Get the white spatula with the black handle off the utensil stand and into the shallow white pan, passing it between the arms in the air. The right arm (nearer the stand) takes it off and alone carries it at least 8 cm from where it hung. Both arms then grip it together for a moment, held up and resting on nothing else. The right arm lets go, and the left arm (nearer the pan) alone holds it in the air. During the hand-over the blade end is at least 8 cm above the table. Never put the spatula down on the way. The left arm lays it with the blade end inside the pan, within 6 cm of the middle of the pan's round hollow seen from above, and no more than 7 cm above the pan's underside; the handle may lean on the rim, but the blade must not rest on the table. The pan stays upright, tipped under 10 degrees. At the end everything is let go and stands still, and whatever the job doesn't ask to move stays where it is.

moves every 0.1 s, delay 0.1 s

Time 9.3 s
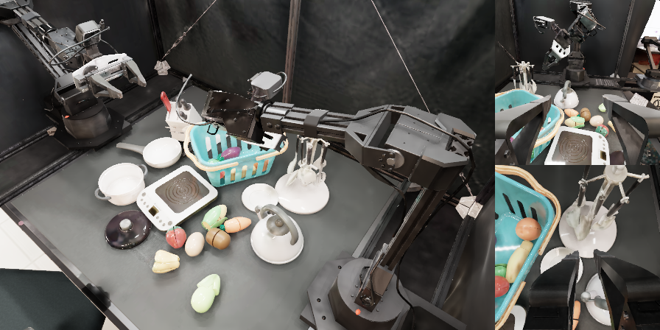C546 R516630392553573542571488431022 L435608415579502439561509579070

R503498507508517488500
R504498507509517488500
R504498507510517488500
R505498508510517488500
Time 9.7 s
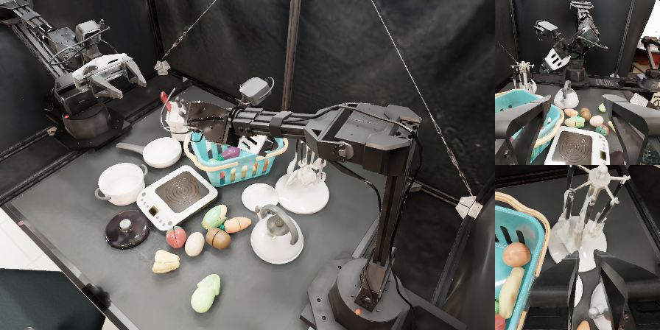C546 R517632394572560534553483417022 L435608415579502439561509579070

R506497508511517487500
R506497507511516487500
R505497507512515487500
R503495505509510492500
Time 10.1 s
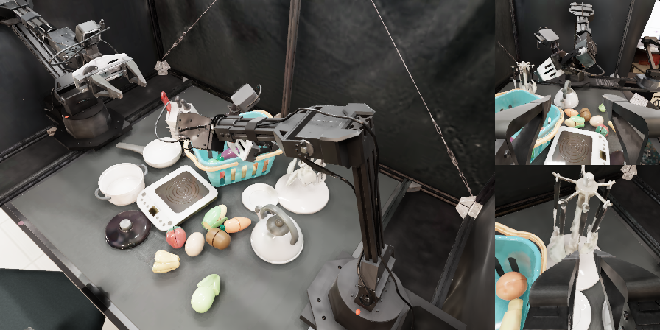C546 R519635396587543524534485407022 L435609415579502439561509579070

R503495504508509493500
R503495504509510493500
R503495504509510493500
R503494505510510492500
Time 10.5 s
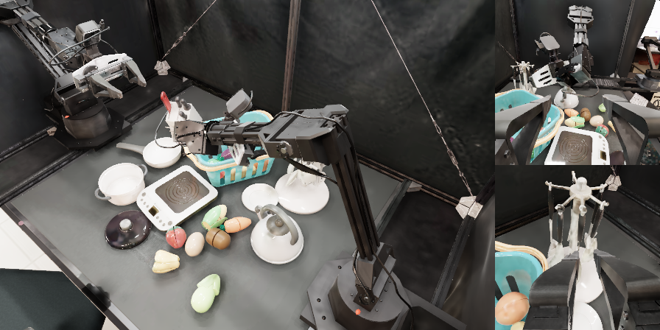C546 R520637397593532517521489403022 L435609415579502439561509579070

R503495505511510491500
R503494504510509492500
R501492502507506496500
R500491501505503499500
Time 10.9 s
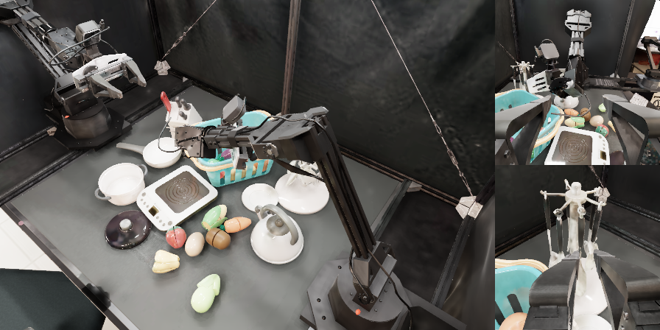C546 R521638399598520509510495401022 L435609415579502439561509579070

R500490501504501501500
R500490501504501501500
R500490500504501501500
R500490500504501501500
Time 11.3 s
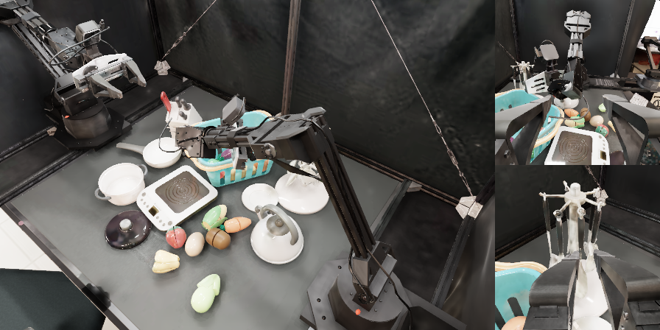C546 R521638399598519508509496400022 L435609415579502439561509579070

R500491500503500501500
R500493500
R500494500
R500496500
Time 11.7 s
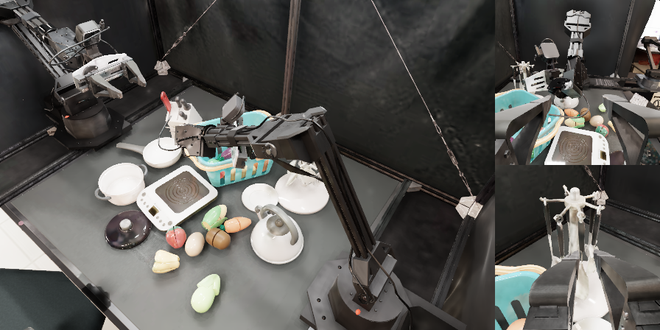C546 R521637399598519508508498400022 L435609415579502439561509579070

R500498500
hold
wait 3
R509502501
R518504502
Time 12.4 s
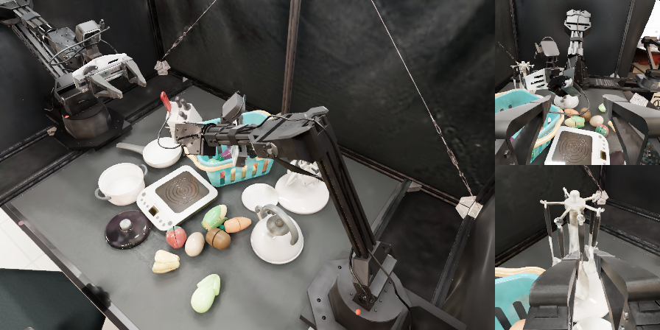C546 R521636399598519508508499400022 L435609415579502439561509579070

R525507503
R526508502
R523507502
R518506501
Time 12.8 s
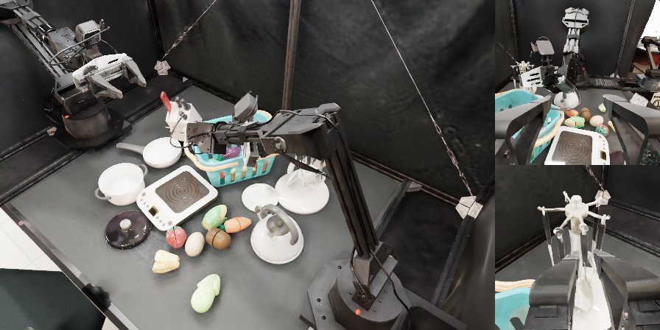C546 R528637400598520508508501400022 L435609415579502439561509579070

R515505500
R512505500
R511505500
R511505500
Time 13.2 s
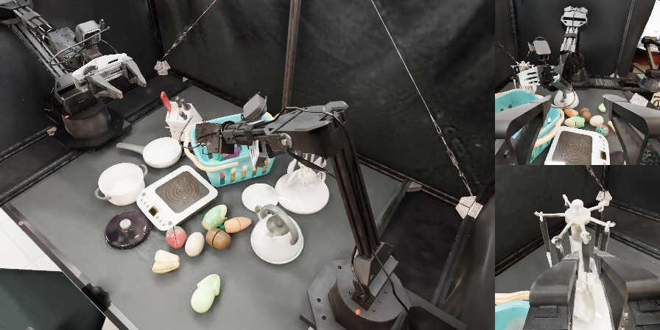C546 R532638401598520508508501400022 L435609415579502439561509579070

R511505499
R511505499
R508505499
R505504499
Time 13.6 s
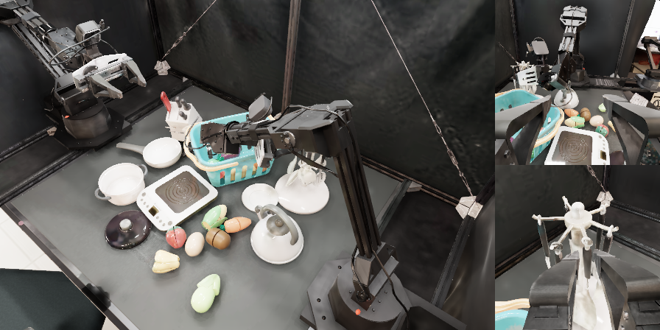C546 R535638401598520508508501400022 L435609415579502439561509579070

R503503499
R503503498
R503503498
R503503498
R502503499
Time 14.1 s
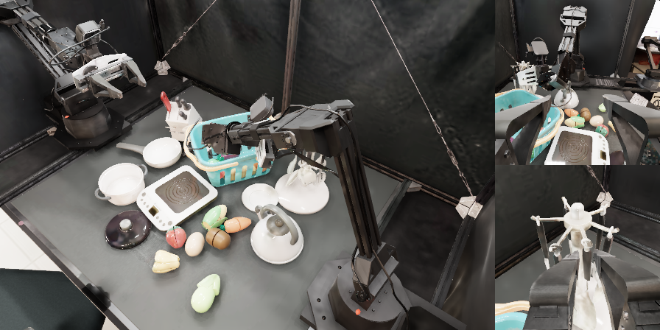C546 R536639401598520508508500400022 L435609415579502439561509579070

R501502500
hold
hold
hold
R500501501499501500479
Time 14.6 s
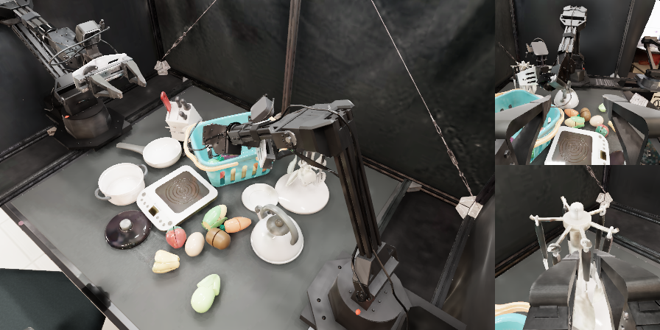C546 R536639401598520508508500400022 L435609415579502439561509579070

R500501501499501500479
R500501501500501500492
R499501501500500500493
R498501500499500501493
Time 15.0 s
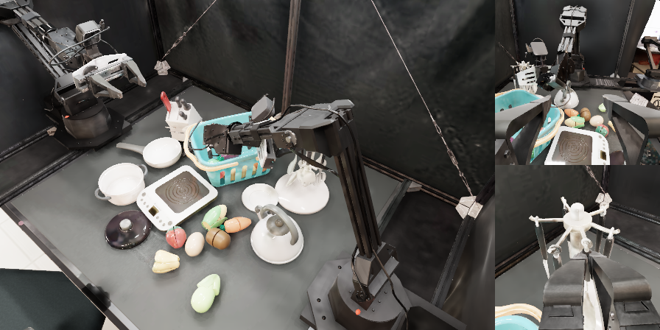C546 R536639401598520508508499400008 L435609415579502439561509579070

R498501500497500503493
R497502500496499505493
R498501500495499507493
R497501499494499509493
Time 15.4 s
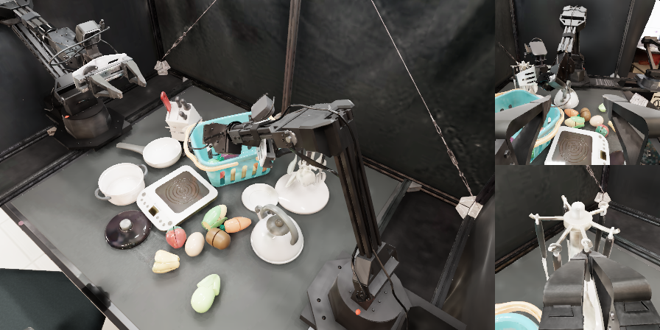C546 R536639401597521507508496400008 L435609415579502439561509579070

R497501499494499510493
R498501499494499510493
R497501499494499509493
R497501500497495508493
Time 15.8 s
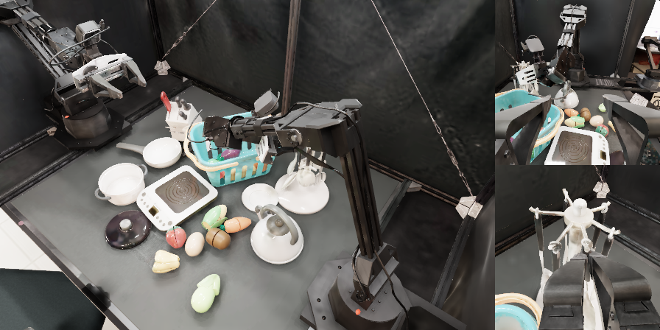C546 R535639400595530506510488401008 L435609415579502439561509579070

R498501501499492507493
R499501501501489507493
R498501500501487506493
R498501500501486506493
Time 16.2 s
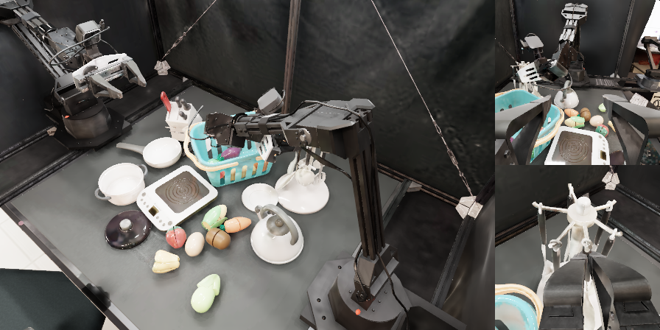C546 R535640401592538513519488402008 L435609415579502439561509579070

R498501500500485505493
R498501500500485505493
R498501500501485505493
R498502500501486505493
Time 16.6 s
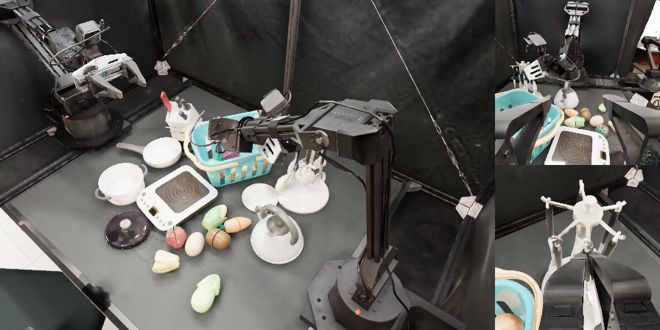C546 R535640401586543528535491407008 L435609415579502439561509579070

R498502500501487505493
R498501500500489504493
R499501500500490503493
R499501499500493501493
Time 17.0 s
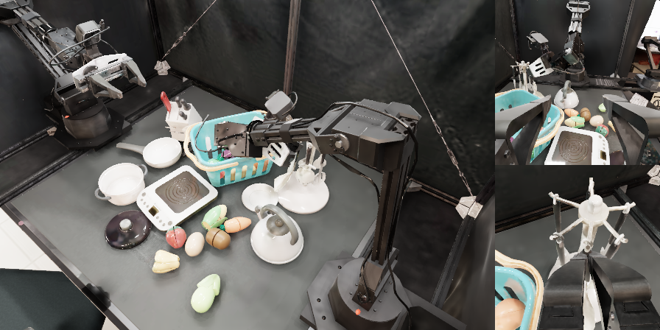C546 R534640402579547539547494412008 L435609415579502439561509579070

R499501499500496500493
R499502499
R499501499
R499501499
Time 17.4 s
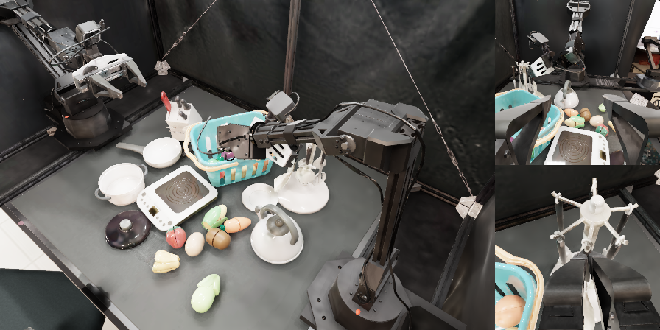C546 R534640402577548543551495414008 L435609415579502439561509579070

R499502499
R499502499
R499501498
R499501498
R500501499
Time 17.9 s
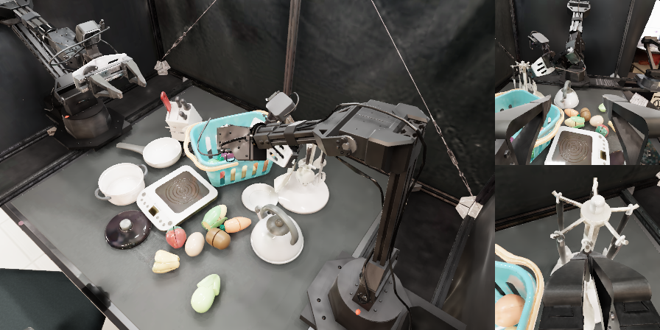C546 R534640402576547544552495415008 L435609415579502439561509579070

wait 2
R500500500
R499499500
hold
R499498500
R498498500
R497498499
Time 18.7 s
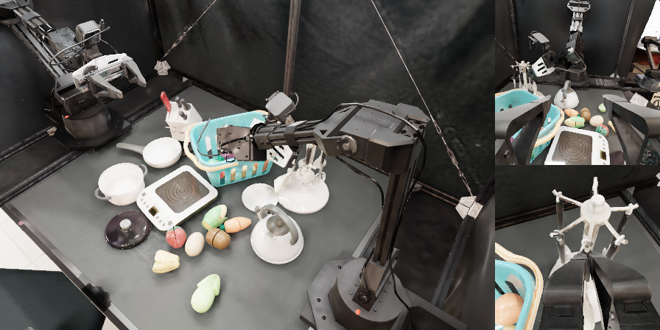C546 R534640401576547544552494415008 L435609415579502439561509579070

R497498500
R497498501
R497498501
R497498500
R497498501
R498498501
R499498501
hold
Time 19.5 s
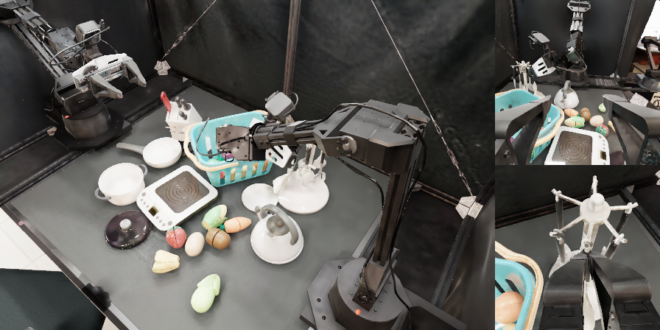C546 R533640401576548543552494415008 L435609415579502439561509579070

R499498501
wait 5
R500498501
R499498501
R498498501
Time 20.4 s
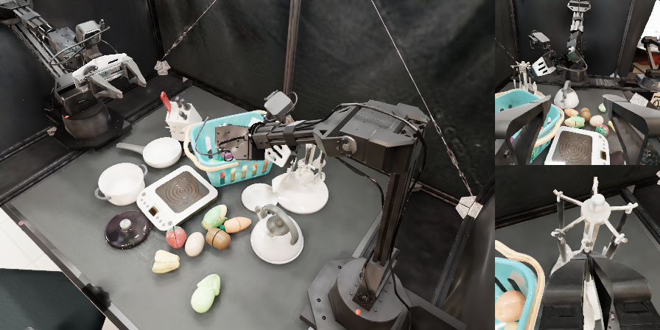C546 R533639401576548544552495415008 L435609415579502439561509579070

R498498500
R497498499
R498499499
hold
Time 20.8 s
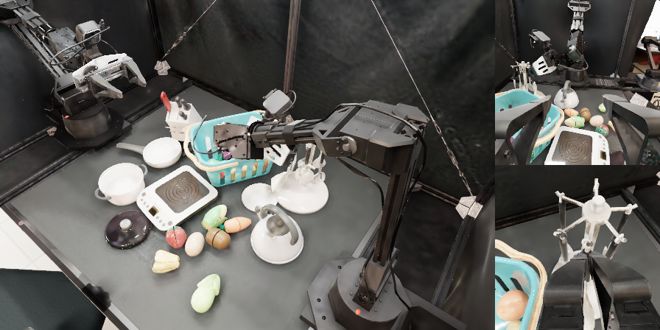C546 R532638401576548544552495415008 L435609415579502439561509579070

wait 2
R499501499
R498501499
R495499499
R494498499
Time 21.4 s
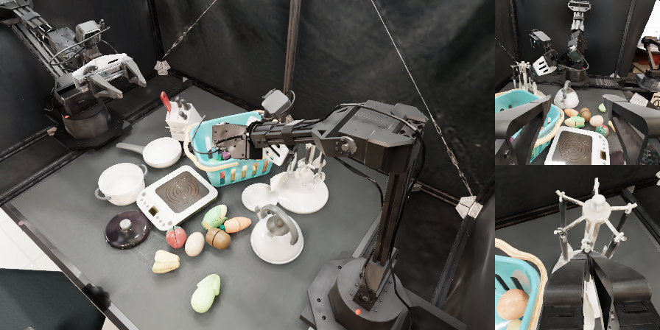C546 R531638401576548544552495415008 L435609415579502439561509579070

R491495498
R489494497
R492488496501498500493
R495483496502496499493
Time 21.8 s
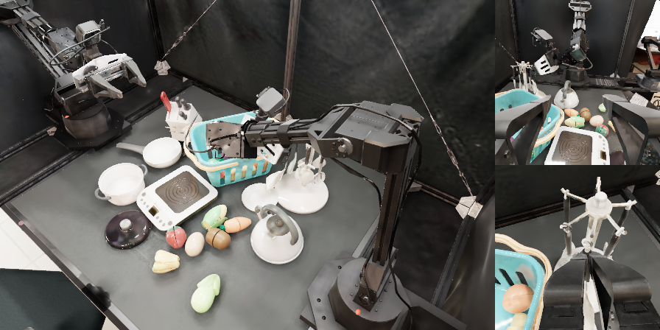C546 R528636401576548544552495415008 L435609415579502439561509579070

R498471494505492498493 L503500498503500501461
R498461492507489497493 L505501497506500502461
R499462491507489496493 L507497496507500502475
R499462490507488496493 L509496495509500503493
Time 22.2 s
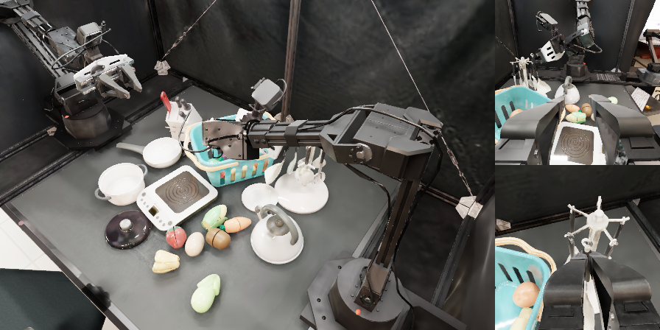C546 R526627399572543554561498421008 L436610414579507439561506579036

R499461490508487495493 L512495494512501504500
R499463490508488495493 L512495494512501505500
R489469490509485495493 L514495493514503506500
R481474491510483494493 L516495491516504507500
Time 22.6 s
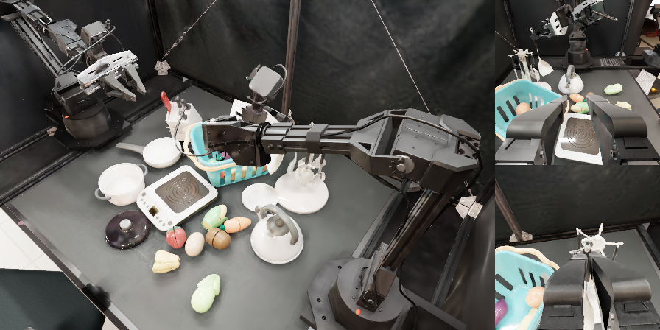C546 R524613396565534568572501431008 L439611412577522440562498579032

R469484492510481493493 L517494490515507509500
R463493494510481493493 L517494490512508511500
R474499497507487495493 L511492493505505508500
R472503498507487494493 L510492491505507507500
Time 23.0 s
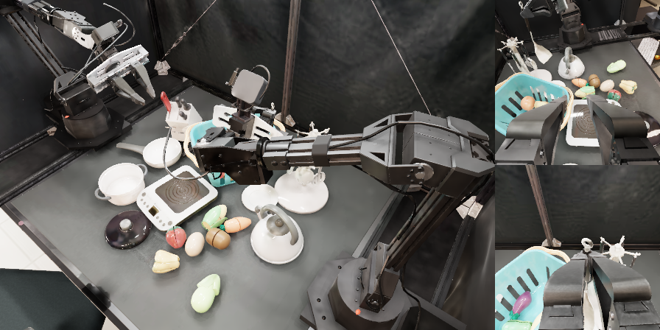C546 R513607393550521584585503448008 L445612410569542441569489572032

R467503498509486494493 L512491490507511507500
R473503497507488495493 L511492493505508505500
R471503497507487494493 L512491493503509505500
R467503497509485494493 L512490490503514505500
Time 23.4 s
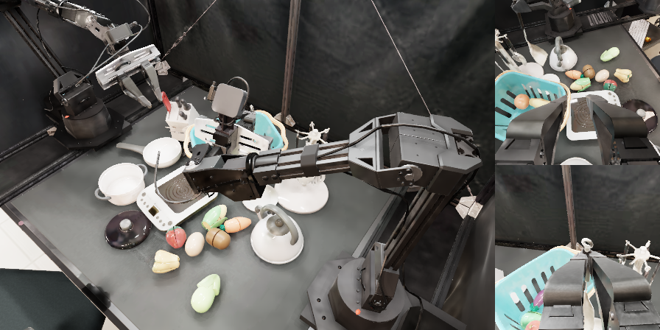C546 R503607392538511592592503462008 L448613407557554438577489563032

R473503497507488495493 L510490493501510505500
R471503496507487495493 L511490493499511504500
R467503497508485493493 L511489490499516503500
R474503497506488495493 L509488493498512503500
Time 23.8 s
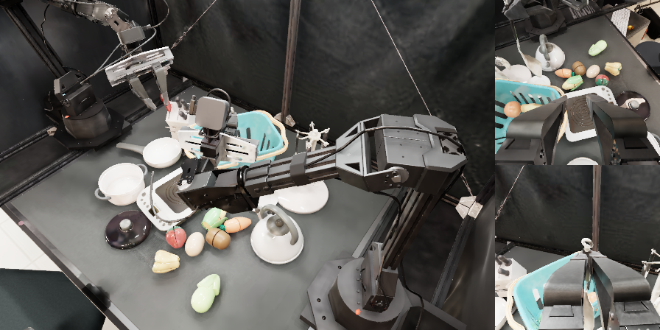C546 R492606391523500597597501477008 L452614404543560433587493549032

R471504496507487495493 L508487493496512502500
R466504496509485494493 L509486490494516501500
R473504496506488495493 L507488492495512501500
R470504496507487494493 L508486493493512500500
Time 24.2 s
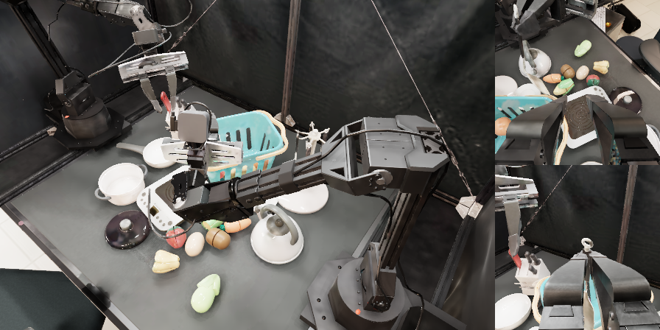C546 R481606390507490599600496492008 L456614402527561426594499533032

R466503496508484494493 L508485491492515499500
R474504496506487495493 L506486494493512499500
R473504496506487495493 L506486494491512499500
R468504496508486494493 L507485492489515498500
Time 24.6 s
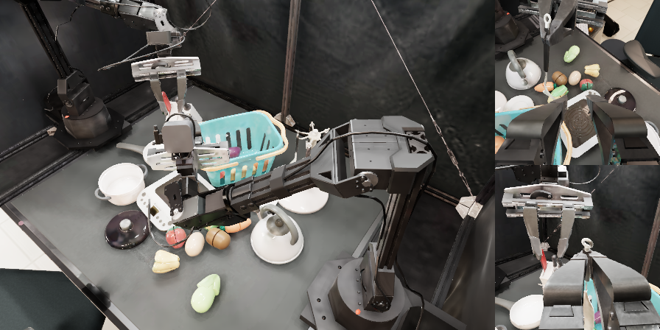C546 R470606388491482598599491508008 L459615400514557419598502518032

R476504497506490496493 L504485494491511498500
R484504498504493497493 L504484494490512497500
R488502500503494498493 L505483492488514496500
R493501501502496499493 L503488487490511496500
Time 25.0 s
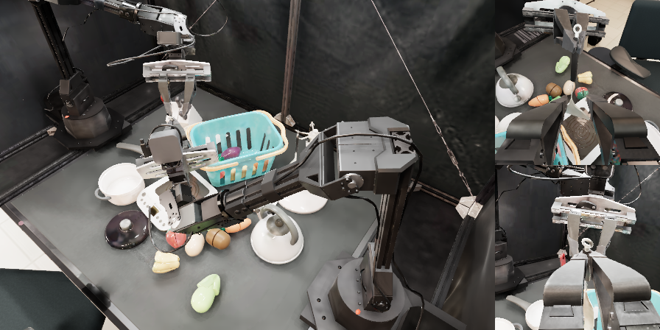C546 R462607386478476594597485519008 L462615398500548412600503502032

R497502501 L500490483494505497500
R501502503 L497491481496502497500
R502503503 L495489484497502497500
R503502503 L496488487497501497500
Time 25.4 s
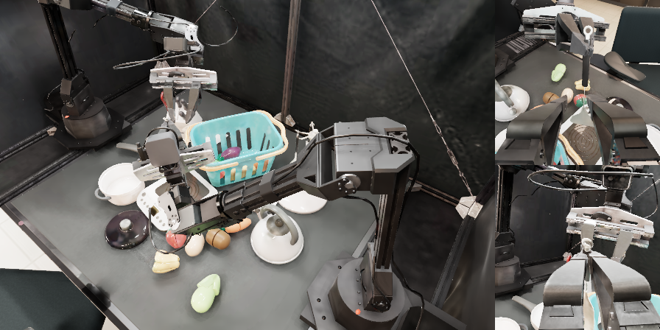C546 R460606386475474593596484522008 L463617394495544410600503496032

R502502503 L496489489498501497500
R502502502 L495489488498501497500
R502502502 L495489487498501497500
R501502501 L495489488498501497500
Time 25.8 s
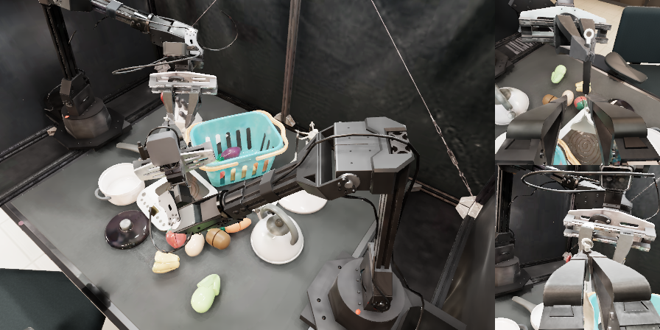C546 R460607386475474593596484521008 L463618392495544410600503496032

L494489488497501497500
L494489490497501497500
L494490493498501498500
L494489495
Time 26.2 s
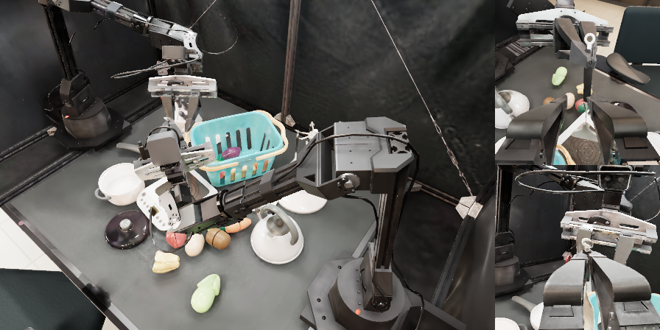C546 R460607387475474593596484521008 L463618389496544410600502497032

L494488495498502498500
L494488496498501498500
L494488496498501498500
L495488497
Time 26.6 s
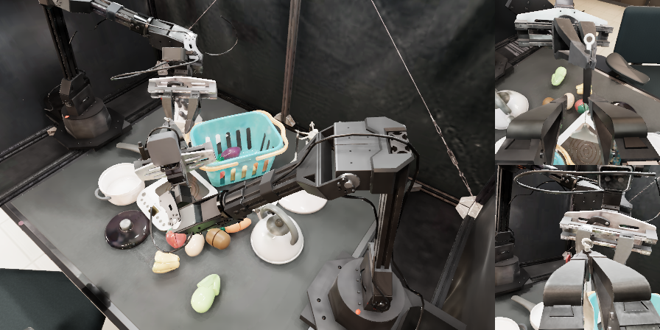C546 R460607387475475593596484521008 L463618389496544410600502496032

L497491498
L498495499
L499497500
hold
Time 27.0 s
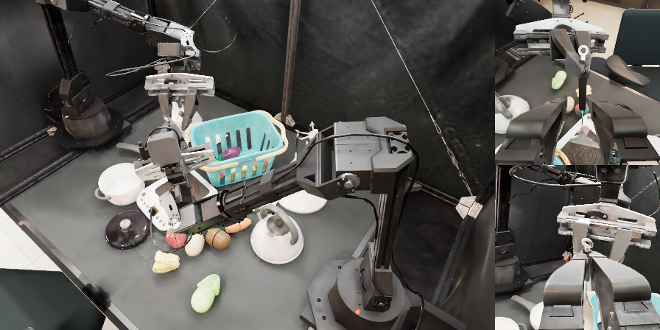C546 R460607387475475593596484521008 L462616388496542410600500496032

hold
hold
hold
L500500500500500500468
L500501500500500500468
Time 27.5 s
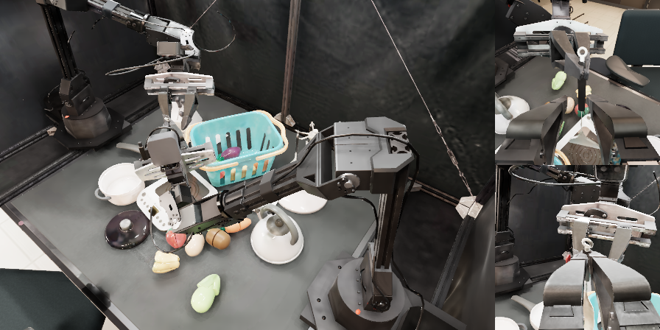C546 R460607387475475593596484521008 L462615388496542409600500496025

L500500500500500500482
L502501500500499500493
L502501500500499500493
L502501500500500500493
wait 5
L502501500
hold
hold
L502500500
L502500500
hold
L502501500
L502501500
hold
R499500500499499500527
R499499500500499500527 L502500500
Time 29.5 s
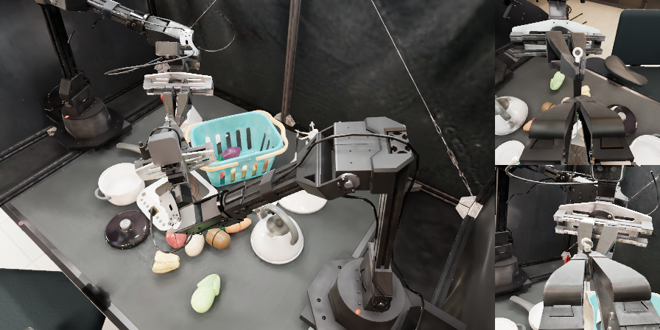C546 R461607387476475594596484521011 L461615388495542410600500495007

R501499500500500500520 L502499501
R503498500
R503499501
R503499501
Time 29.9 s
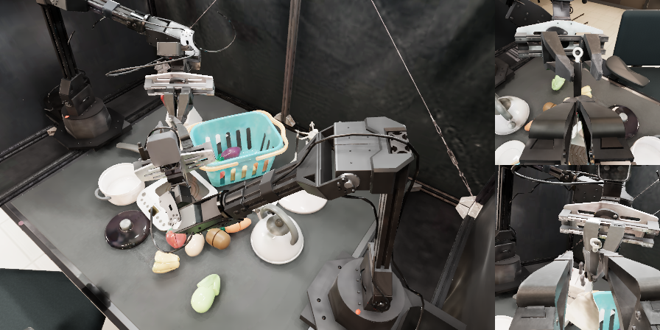C546 R460607387474475593596484522034 L462615388496542409600500496007

R502499500
R503500497498501500500
R503501493497500499500
R505502484493500498500 L496503504502499500493
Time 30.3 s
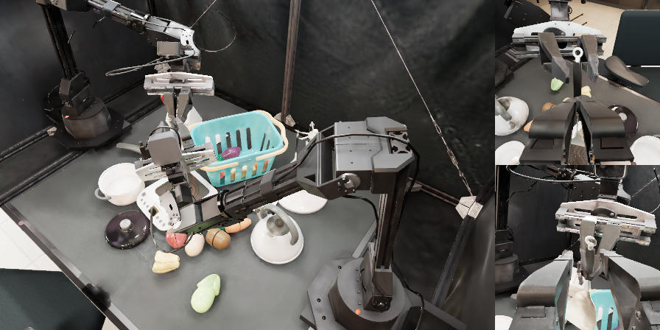C546 R461608387476476594596484521034 L462615388495542409600500495007

R505502475489499497500 L493505507505497500493
R509500468486498497500 L483511515510495499493
R512500465485498497500 L476516522515493499493
R517499467486499497500 L472519526517492499493
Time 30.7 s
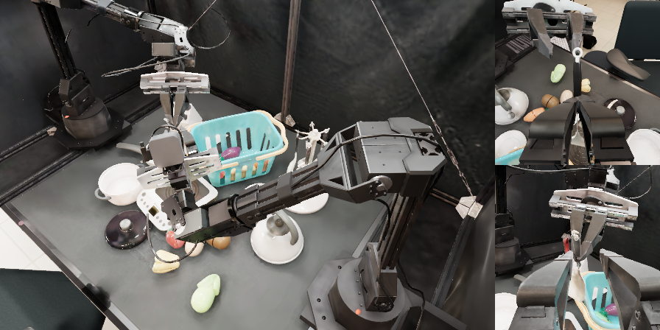C546 R464608379475489596596483523034 L459617391499549413600500499007

R520499469487499497500 L470521527518492499493
R515500477491499498500 L476517519514495499493
R517500480493499498500 L476517518514495499493
R520500480494499498500 L473521522516494499493
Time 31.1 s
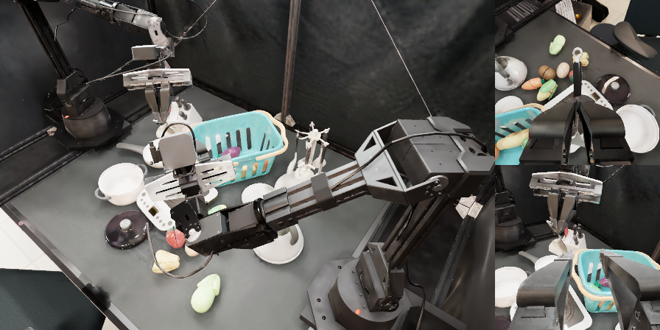C546 R471607370475504597595484525034 L451622400508565424600497508007

R515500483495499498500 L477518518513495499493
R510500487497499499500 L478521519514495499493
R508502490497499498500 L477526523517493500493
R505501492 L482521517513495500493
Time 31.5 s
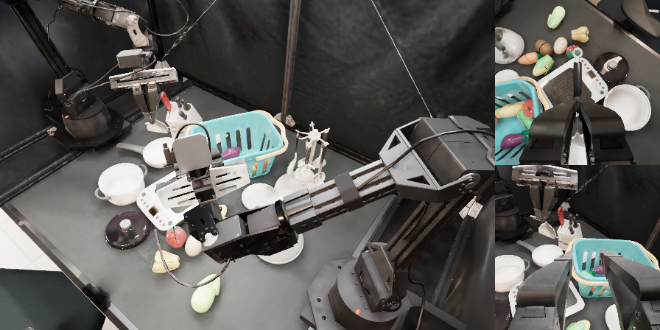C546 R477607365475509596595485526034 L443627407515576437599494516007

R500501494 L488528514513495499493
R498501496 L493538515515494499493
R497502497 L494535512514496500493
R497501497 L498537510513496500493
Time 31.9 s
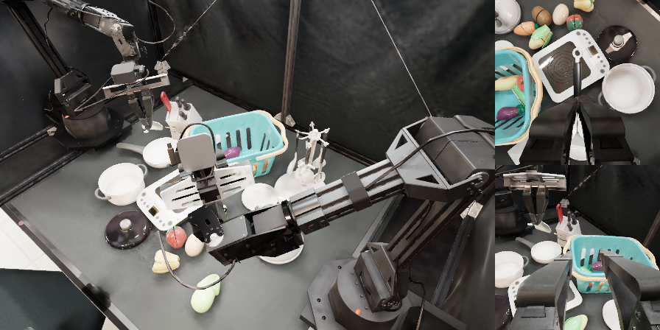C546 R478607364475511596595485526034 L439635412520585452597490522007

R497501497 L502541510514495499493
R497501498 L503545509514495500493
R498501499 L502542508513496500493
R498502499 L501536508512497500493
